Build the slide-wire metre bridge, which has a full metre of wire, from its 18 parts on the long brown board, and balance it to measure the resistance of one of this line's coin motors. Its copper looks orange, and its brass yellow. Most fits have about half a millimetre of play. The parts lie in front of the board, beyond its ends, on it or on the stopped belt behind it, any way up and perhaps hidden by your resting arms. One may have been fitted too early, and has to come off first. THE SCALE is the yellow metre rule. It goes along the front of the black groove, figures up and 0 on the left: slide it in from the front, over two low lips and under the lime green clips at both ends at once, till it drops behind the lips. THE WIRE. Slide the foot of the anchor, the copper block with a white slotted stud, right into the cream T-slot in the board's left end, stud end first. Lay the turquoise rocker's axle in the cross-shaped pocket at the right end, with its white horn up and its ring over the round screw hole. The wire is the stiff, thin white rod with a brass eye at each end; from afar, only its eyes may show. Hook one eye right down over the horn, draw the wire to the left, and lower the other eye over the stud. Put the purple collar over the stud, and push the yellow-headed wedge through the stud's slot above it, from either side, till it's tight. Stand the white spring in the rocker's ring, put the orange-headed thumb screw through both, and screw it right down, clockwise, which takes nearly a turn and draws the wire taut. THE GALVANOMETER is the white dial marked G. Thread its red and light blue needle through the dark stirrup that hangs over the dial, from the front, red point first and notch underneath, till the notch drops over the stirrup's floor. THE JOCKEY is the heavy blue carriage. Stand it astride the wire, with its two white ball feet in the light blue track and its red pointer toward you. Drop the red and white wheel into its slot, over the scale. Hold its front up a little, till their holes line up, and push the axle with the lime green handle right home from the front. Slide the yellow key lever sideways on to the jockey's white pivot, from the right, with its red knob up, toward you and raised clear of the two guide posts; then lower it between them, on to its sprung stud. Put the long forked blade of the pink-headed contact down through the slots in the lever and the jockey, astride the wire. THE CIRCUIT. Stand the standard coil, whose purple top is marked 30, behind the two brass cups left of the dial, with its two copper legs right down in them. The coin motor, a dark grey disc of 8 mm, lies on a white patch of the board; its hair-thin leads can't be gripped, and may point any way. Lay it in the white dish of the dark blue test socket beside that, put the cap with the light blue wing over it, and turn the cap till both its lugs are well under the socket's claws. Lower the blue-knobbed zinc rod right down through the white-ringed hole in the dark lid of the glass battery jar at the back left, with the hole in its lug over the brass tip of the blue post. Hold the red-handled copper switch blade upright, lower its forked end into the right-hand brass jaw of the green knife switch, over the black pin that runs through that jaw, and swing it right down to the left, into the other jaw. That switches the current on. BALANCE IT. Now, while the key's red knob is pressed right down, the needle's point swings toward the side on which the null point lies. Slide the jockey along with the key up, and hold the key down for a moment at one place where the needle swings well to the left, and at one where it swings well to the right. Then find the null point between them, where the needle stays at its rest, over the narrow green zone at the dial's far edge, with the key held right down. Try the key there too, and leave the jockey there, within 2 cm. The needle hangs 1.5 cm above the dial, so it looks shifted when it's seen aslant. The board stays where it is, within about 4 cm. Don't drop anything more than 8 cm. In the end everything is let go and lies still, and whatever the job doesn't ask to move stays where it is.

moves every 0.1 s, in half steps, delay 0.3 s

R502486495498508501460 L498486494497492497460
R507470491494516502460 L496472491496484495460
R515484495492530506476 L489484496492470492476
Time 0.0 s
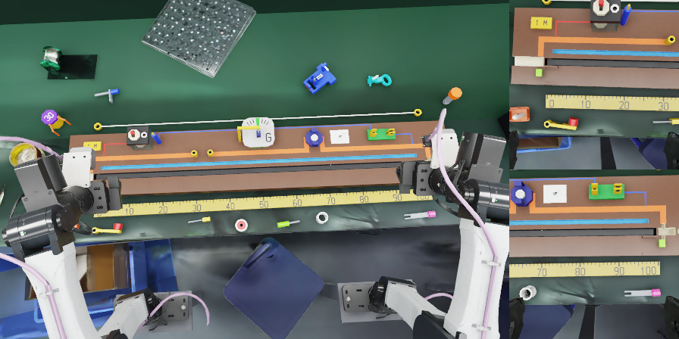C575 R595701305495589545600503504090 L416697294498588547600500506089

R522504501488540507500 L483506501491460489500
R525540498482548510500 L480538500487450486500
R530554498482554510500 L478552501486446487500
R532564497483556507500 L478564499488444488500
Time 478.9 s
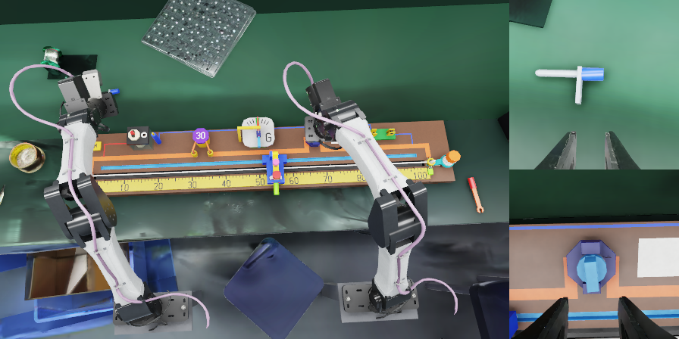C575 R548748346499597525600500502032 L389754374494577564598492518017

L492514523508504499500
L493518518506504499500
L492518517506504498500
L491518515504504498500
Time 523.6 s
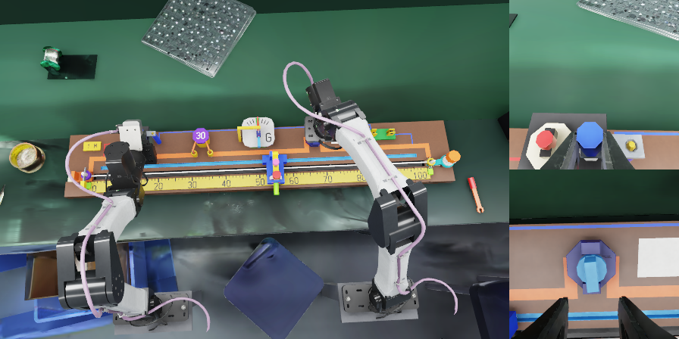C575 R548748346499597525600500502032 L421744344498548587600499503013

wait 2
L500508500
L500514500
L500516500
L500510500
L499506498
L499506498
L500506500
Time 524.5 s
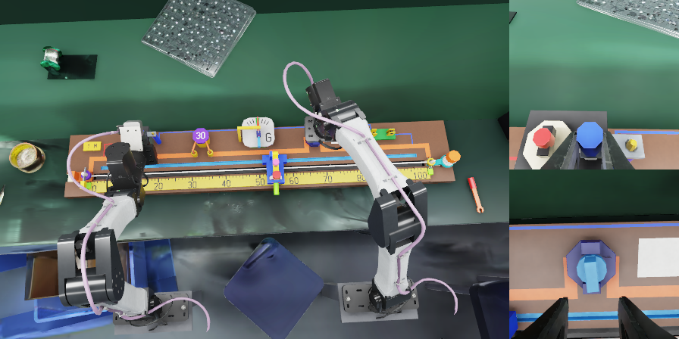C575 R548748346499597525600500502032 L421745344498548587600499503013

L500506500
L500504500
L500504500
L499506498
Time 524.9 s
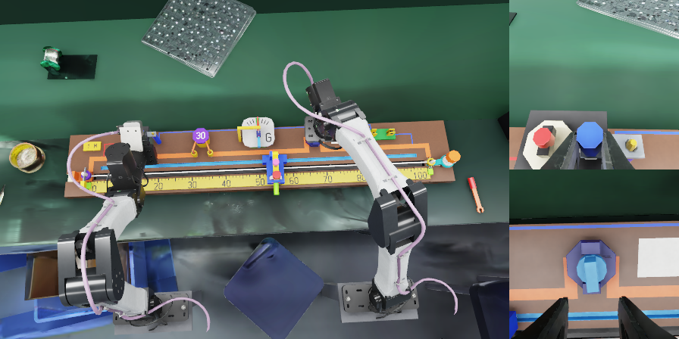C575 R548748346499597525600500502032 L421745344498548588600499503013

L499504498
L500504500
L500504500
L500504500
L500504500
L502502499500500500514
L499500498500500500513
L499500498500500500511
L498490496
L499486487
L499480478
L501466462
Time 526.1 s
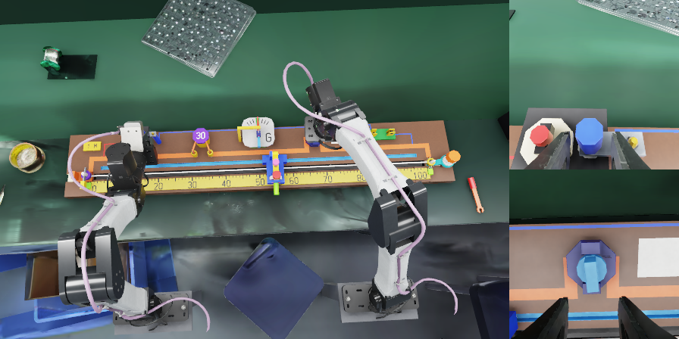C575 R548748346499597525600500502032 L421746344498549587600499503024

L502450449
L501450462
L498444486510500502500
L497454499512500502500
L496464502512500502500
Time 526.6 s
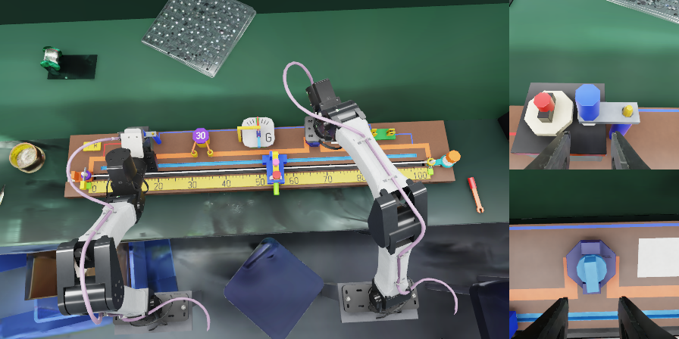C575 R548748346499597525600500502032 L422746338498552585600498503024

L497458503513500501500
L496456506514500503500
L496458506514500503500
L498468505512500502500
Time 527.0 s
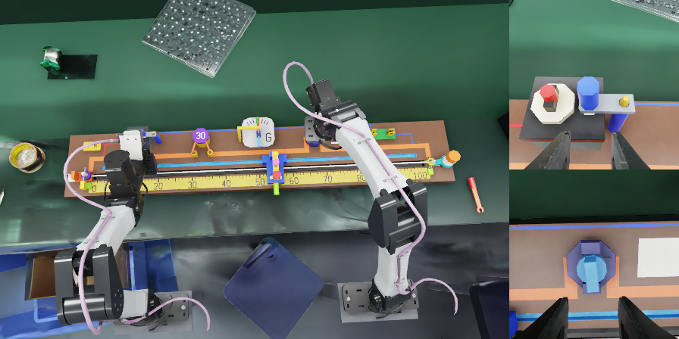C575 R548748346499597525600500502032 L422745337499554584600498503024

L498480505507500501500
L500492504
hold
hold
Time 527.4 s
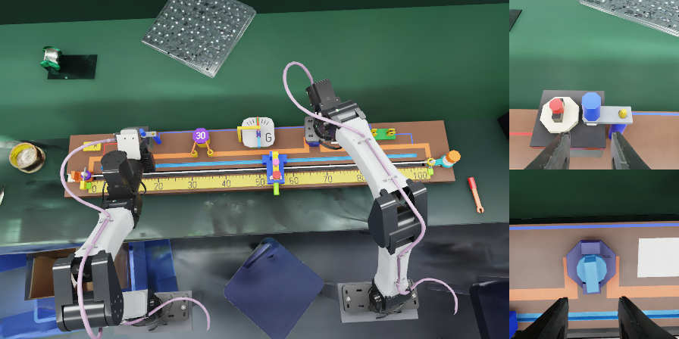C575 R548748346499597525600500502032 L422741337498549587600498503024

hold
hold
hold
R519470489499498498500
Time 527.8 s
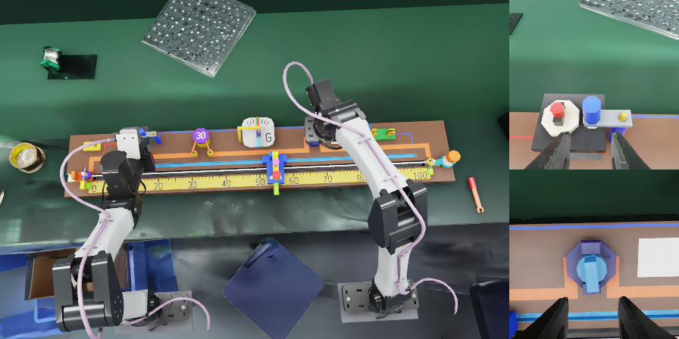C575 R548748346499597525600500502032 L422740337498549587600499503024

R541440480498498496500
R562428473496496495500
R580416474498496496500
R586418476500494496500
R559440479499494498500
R555456476497492497500
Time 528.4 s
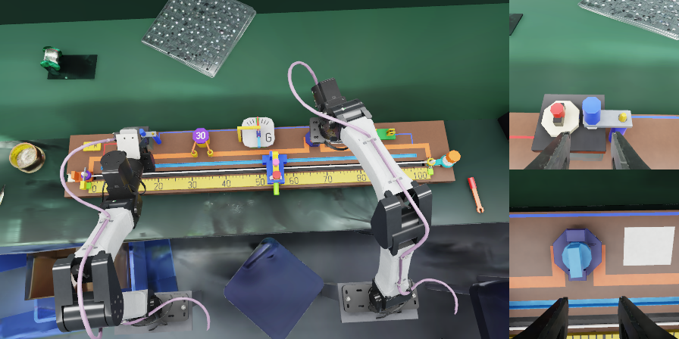C575 R552747344501598521600498503032 L422740337498548587600499503024

R563466475495490498500
R576464474495490498500
R589464470497492499500
R590470466495492498500
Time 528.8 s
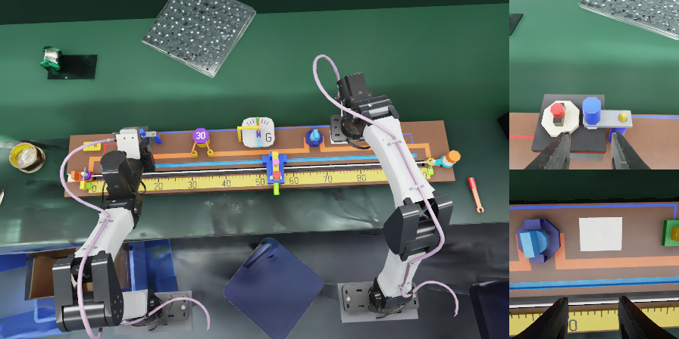C575 R565738341503598520600496503032 L422740337498548587600499503024

R586478463493490499500
R554484473496490500500
R553488471496490502500
R558488468496490502500
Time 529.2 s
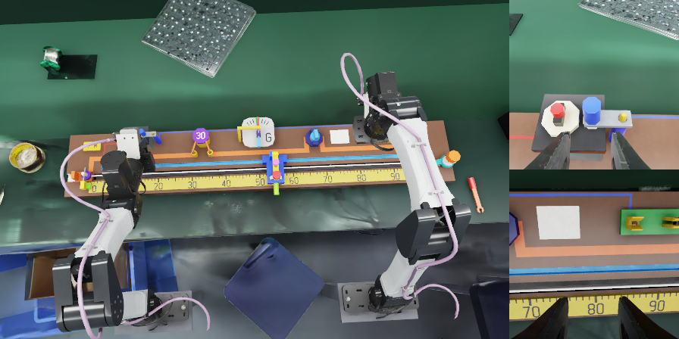C575 R580735339505598518600494504032 L422740337498548587600499503024

R573486466496490502500
R561484474498492501500
R560486472496490502500
R558488468496488502500
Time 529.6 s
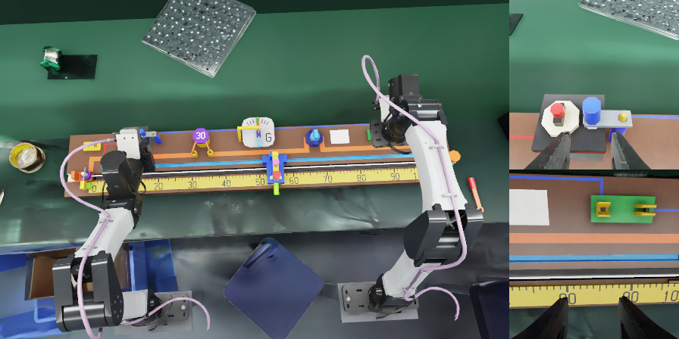C575 R590735336505599515600494506032 L422740337498548587600499503024

R568488462495488504500
R551488467497492503500
R554486468497492503500
R554488468497490503500
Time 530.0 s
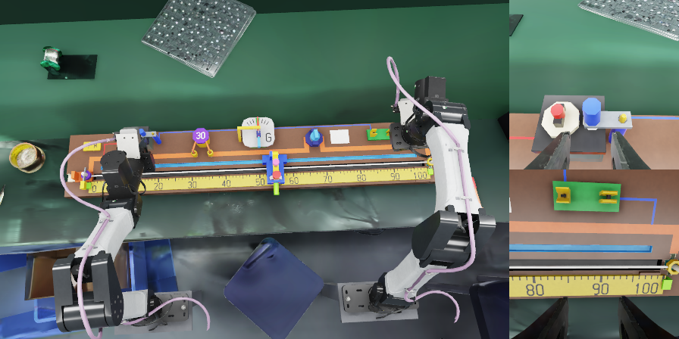C575 R602735333506599513599493508032 L422740338498548588600499503024

R566488465497488503500
R553486471497492503500
R554486473497492503500
R555486476498490505500
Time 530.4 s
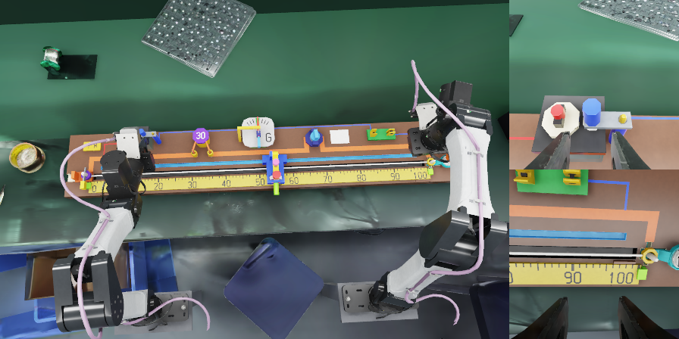C575 R613734329505599511599494509032 L422740338498548588600499503024

R568486477500488504500
R555492481498492505500
R555508481496490506500
R553518481495488509500
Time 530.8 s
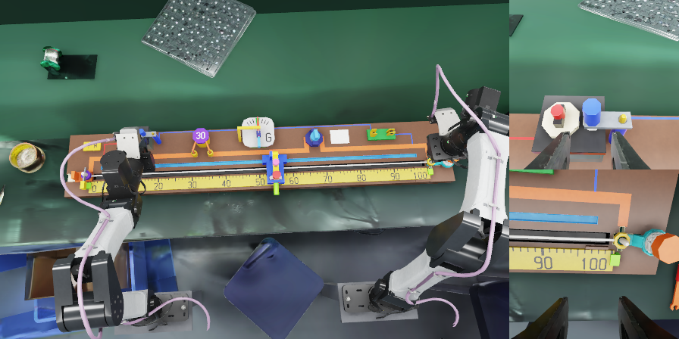C575 R624733325505599511599494510032 L422740338498548588600499503024

R566520480495488509500
R552514484495492509500
R553520486496492506500
R551528487497490508500
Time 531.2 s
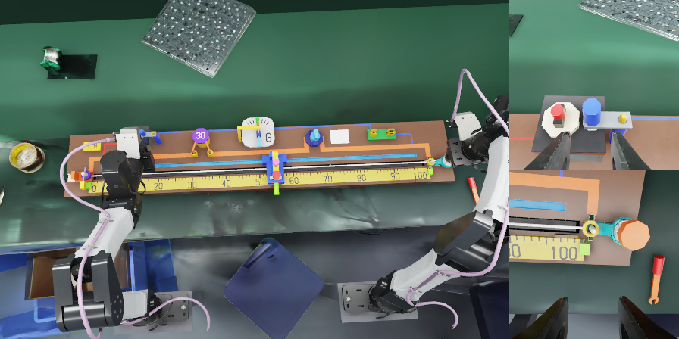C575 R635733322505599510599494512032 L422740338498548588600499503024

R562536486497490508500
R551530491499492507500
R551538491499492507500
R546546495501492506500
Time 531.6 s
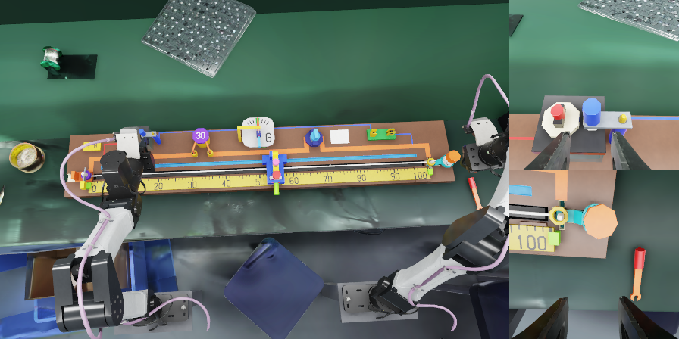C575 R646736319504600508599495513032 L422740338498548588600499503024

R553558497502492506500
R540550498502492506500
R540554496502494506500
R530556498502494506500
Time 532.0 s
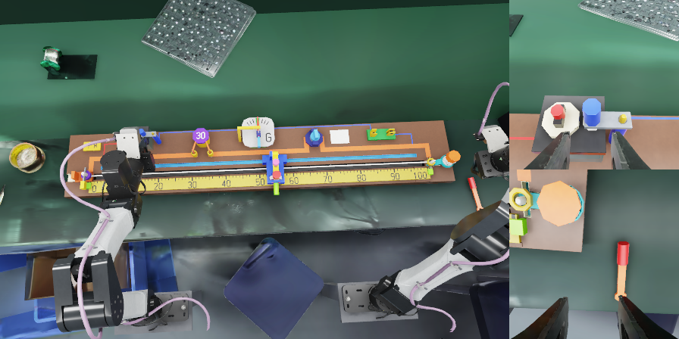C575 R655742317502600506599497514032 L422740338498548588600499503024

R525562498503494507500
R521562493501494508500
R513550494501496508500
R507544497501496506500
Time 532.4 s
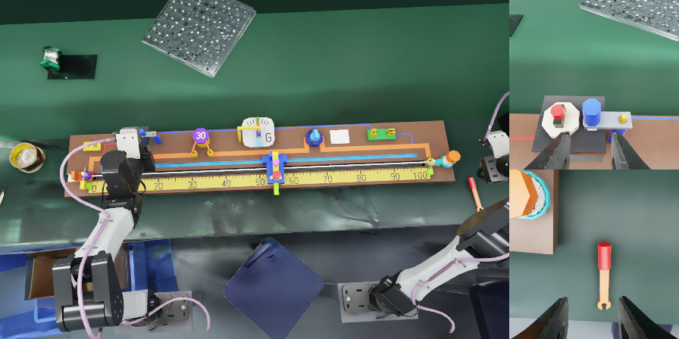C575 R662749316502600507599497515032 L422740338498548588600499503024

R502540499501496506500
R499542498499496507500
R498542494499498509500
R497540493499498509500
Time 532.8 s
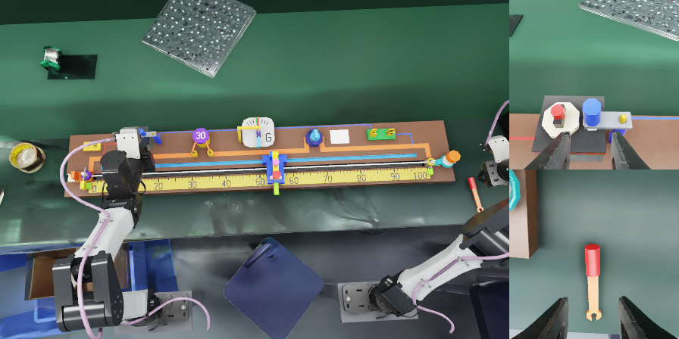C575 R666754315502600508599497516032 L422740338498548588600499503024

R497538493499498509500
R498536494499498509500
R496534495499498509500
R491530495499498509500
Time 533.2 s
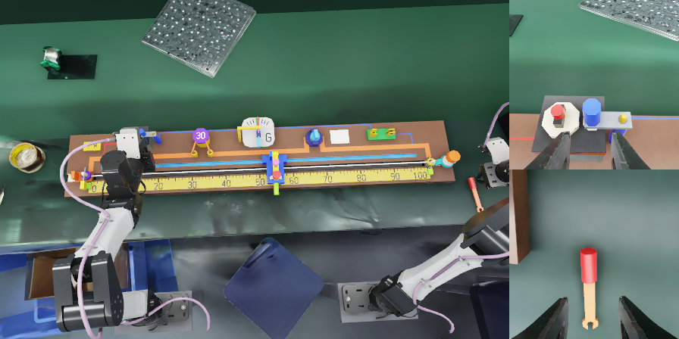C575 R667758315502600508598497517032 L422740338498548588600499503024

R489524494499498509500
R489522496499498507500
R489518496499498507500
R489518496499500507500
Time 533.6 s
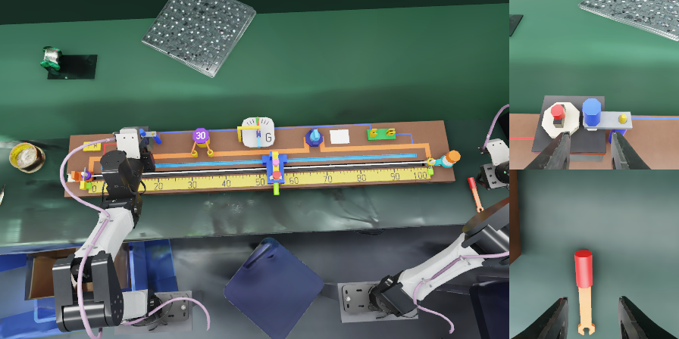C575 R668760315502600508598497517032 L422740338498548588600499503024

R489518494497500508500
R491514495499500507500
R494506496
R497500497
